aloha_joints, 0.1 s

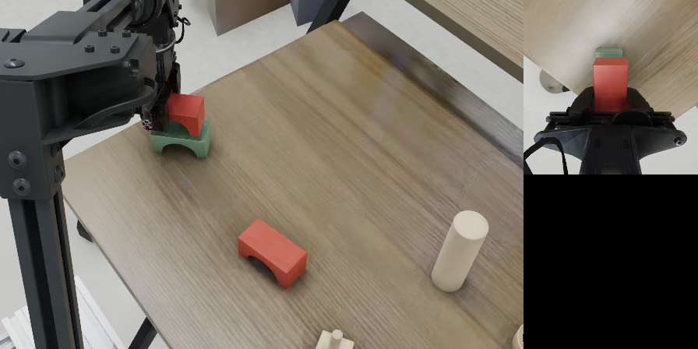R joints 48 21 4 2 63 -84, 241 279 62, -2 1 -100, -74 -67 1, 30. Camera 21 -159 576, 38 47 -80, 78 -62 0
[0.844, 0.363, 0.064, 0.035, 1.101, -1.475, 0.56]

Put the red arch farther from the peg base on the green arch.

[0.844, 0.363, 0.064, 0.035, 1.101, -1.478, 0.35]
